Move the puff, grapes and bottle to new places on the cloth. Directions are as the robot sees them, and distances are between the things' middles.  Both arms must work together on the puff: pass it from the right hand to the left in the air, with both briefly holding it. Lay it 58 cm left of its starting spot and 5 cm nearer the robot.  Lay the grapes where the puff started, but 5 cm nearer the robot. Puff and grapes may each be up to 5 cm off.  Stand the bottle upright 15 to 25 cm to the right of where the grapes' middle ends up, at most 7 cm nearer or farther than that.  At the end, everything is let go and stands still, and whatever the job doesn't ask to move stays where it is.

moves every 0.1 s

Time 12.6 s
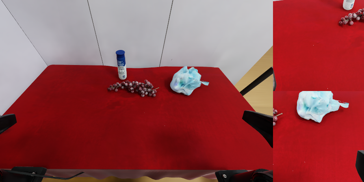C548 R567549279495557582600504503100 L423554283516551585597509477100

R499501508491496493500
R498502516483493487500
R498502524478488482500
R498501528478485480500
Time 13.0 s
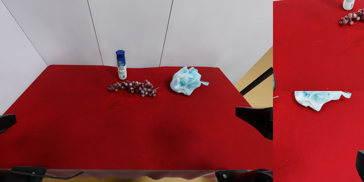C548 R566550285497572569599494511100 L423554283516551585597509477100

R498501531479482480500
R498502534480480479500
R498503537482477480500
R496504539482475483500
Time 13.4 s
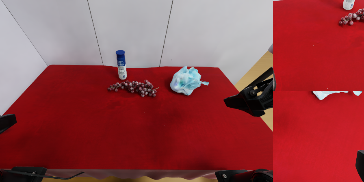C548 R565551298501587550591479536100 L423554283516551585597509477100

R496505542484472483500
R496506545486471484500
R496508547488470486500
R496509548489469487500
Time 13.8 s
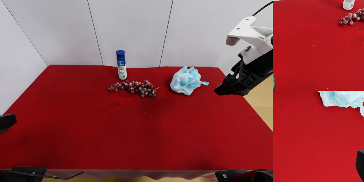C548 R563553314502594534570474567100 L423554283516551585597509477100

R496512549490468488500
R496513550492468489500
R496515551493467490500
R496516551494466490500
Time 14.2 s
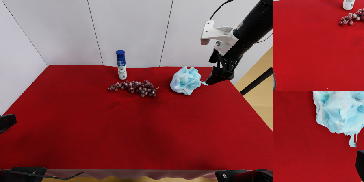C548 R561558332502596526537475589100 L423554283516551585597509477100

R496518551495466491500
R497519551495466492500
R497522551496466492500
R498523550497465492500
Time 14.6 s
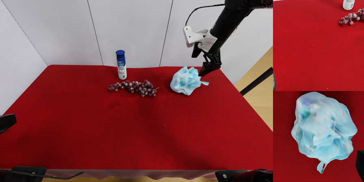C548 R559565350501597523499477597100 L423554283516551585597509477100

R499516531498476495500
R501508514498487497500
R503502502499496499500
R503499500
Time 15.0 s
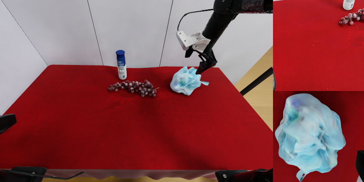C548 R558568355500597522483478596100 L423554283516551585597509477100

R503500500
R502500499
hold
hold
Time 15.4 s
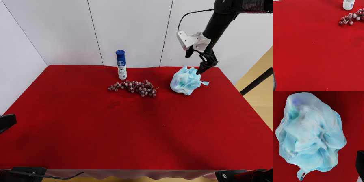C548 R559568355500598522483478596100 L423554283516551585597509477100

hold
hold
R506514508497500499500
R512528515494499499500
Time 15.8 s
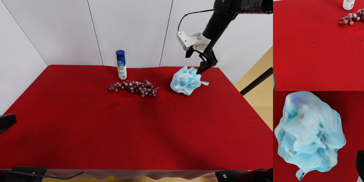C548 R560570357501598521482480596100 L423554283516551585597509477100

R515536517493499499500
R514538515493498499500
R508533510495499500500
R503530507
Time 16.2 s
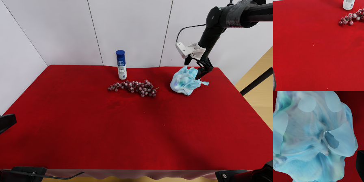C548 R564582361501599512481489598100 L423554283516551585597509477100

R500526505
R499524505
R499521503
R499518502
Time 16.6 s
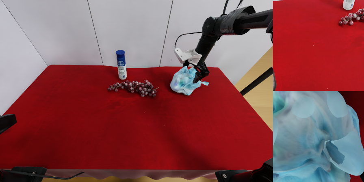C548 R565589362501599512481488597100 L423554283516551585597509477100

R499512501
R499508499
R499506498
R499505498
R499505498
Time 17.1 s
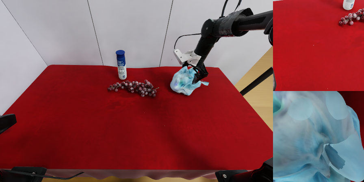C548 R564590363501599513481488597100 L423554283516551585597509477100

R499505498
R499504498
R499503498
R500502498
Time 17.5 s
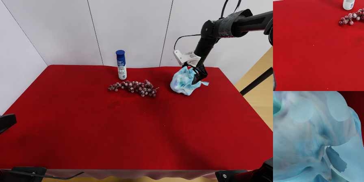C548 R564591363501599513481488597100 L423554283516551585597509477100

hold
hold
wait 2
R500500500500500500495
R500500500500500500495
